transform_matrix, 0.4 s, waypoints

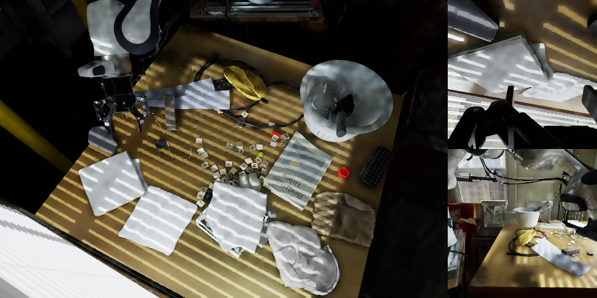R 714 -446 105, 66 5 -75, -7 100 1, 77. Camera 1143 -170 834, -45 1 -89, 1 100 0
matrix: -0.751 -0.070 0.657 0.714 -0.047 0.998 0.052 -0.446 -0.659 0.008 -0.752 0.105; gripper: 0.077

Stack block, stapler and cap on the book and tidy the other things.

matrix: -0.706 -0.118 0.698 0.700 -0.095 0.993 0.072 -0.528 -0.702 -0.015 -0.712 0.083; gripper: 0.083
